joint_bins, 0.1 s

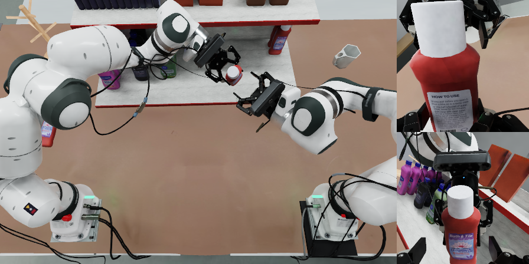R joints 35 -23 14 -155 -158 153 140, 374 -142 321, 78 56 -27, 61 -64 46, 89. L joints -37 37 -8 -82 -60 116 143, 436 -125 270, -43 -72 -54, -56 68 -47, 65. Camera -94 15 1044, 36 0 -93, 0 -100 0

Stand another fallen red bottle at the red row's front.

128 133 127 131 127 127 128 255 128 128 128 128 128 128 128 74
